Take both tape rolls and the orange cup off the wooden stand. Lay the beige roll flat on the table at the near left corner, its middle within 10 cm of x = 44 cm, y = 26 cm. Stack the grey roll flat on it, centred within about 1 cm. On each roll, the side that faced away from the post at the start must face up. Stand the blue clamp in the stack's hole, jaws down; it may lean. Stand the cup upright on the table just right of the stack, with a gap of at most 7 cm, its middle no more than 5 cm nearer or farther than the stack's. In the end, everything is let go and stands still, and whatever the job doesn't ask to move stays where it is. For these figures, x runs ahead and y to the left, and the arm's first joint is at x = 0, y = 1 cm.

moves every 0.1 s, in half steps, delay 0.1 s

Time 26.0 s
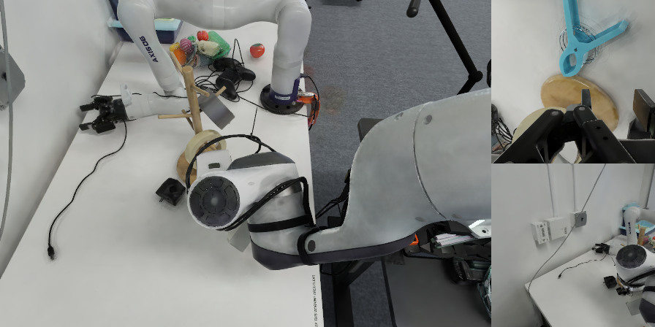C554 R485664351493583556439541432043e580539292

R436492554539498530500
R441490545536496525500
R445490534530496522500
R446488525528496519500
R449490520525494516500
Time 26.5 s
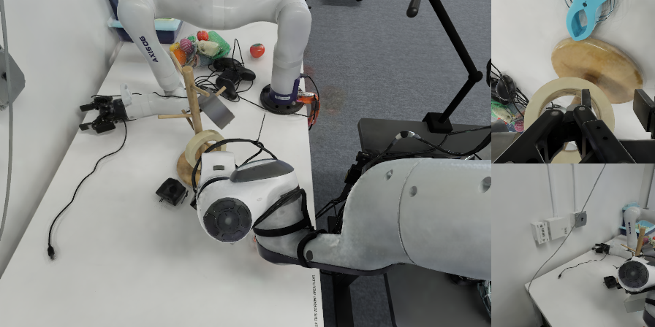C554 R478663362481569570430541441043e581553284

R453490512522494511500
R458492508519494511500
R459492507518494509500
R459492507518494509500
R462494507518494509500
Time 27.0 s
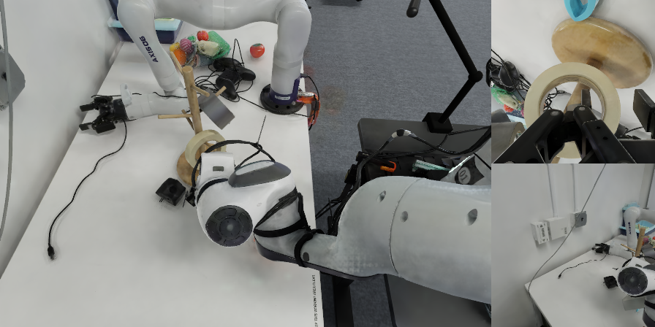C554 R475662366478563574428540444043e581559282

R466496502516494507500
R469496497515494506500
R473498491512494503500
R473496488511494501500
R474496487510494502500
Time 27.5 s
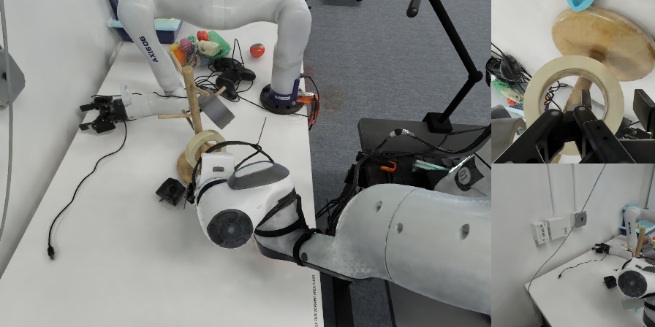C554 R473662367476560576427540445043e581563281

R476496489508494501500
R481498492508496501500
R488500497506498501500
R494500499
hold
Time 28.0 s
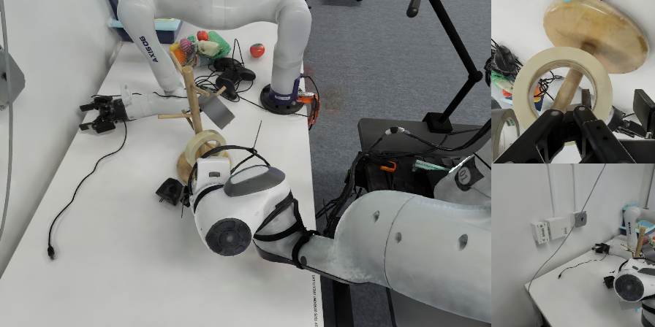C554 R470662366473558577428541444043e581565280

hold
R506498501
R506498501
R504500499
R504500499
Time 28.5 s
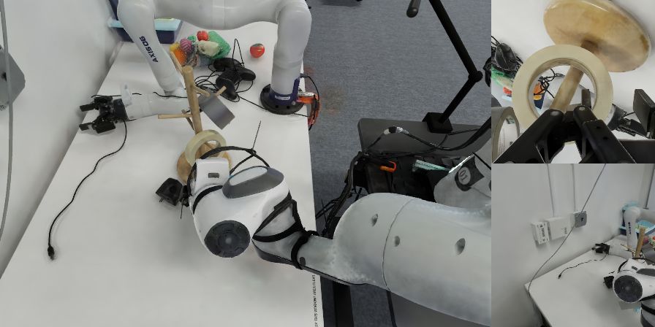C554 R470662366473557578428541445043e581566280

R503500497
R503500497
hold
R496508514499498498500
R490516529499496498500
R485524542499494498500
R480530549499492498500
R478530540497490500500
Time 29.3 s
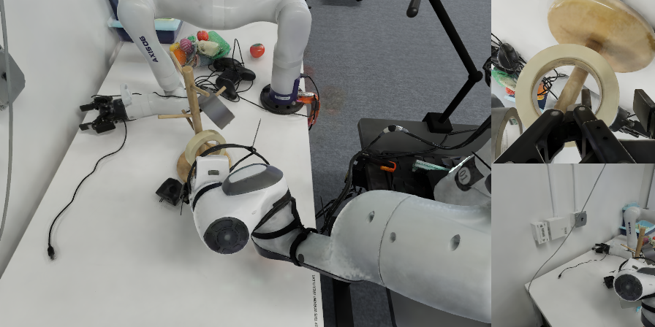C554 R470662369474556578427542445043e580566281

R476532534496490498500
R476532524496492498500
R478528518497492497500
R480524513499492498500
R485520510499492498500
